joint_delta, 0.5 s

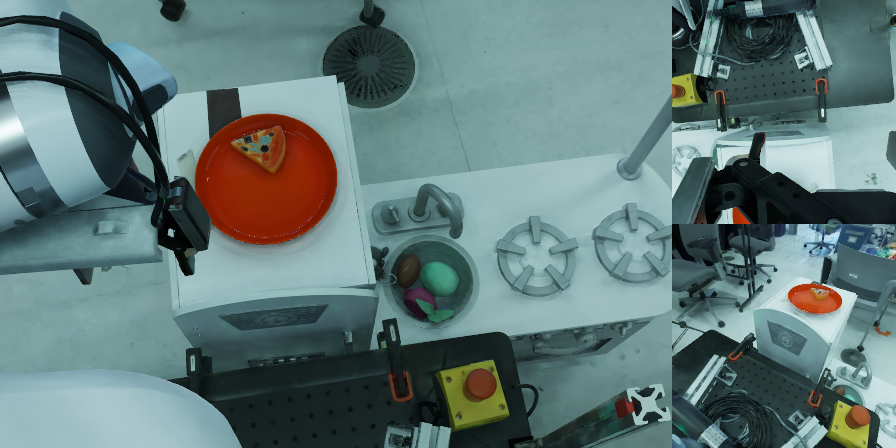R joints 5 -19 13 -123 3 85 21, 343 124 323, -30 -10 -95, 6 99 -12, 88. Camera 98 -22 1068, 34 -4 -94, -11 -99 0

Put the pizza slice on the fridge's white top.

R538615402511527653654501
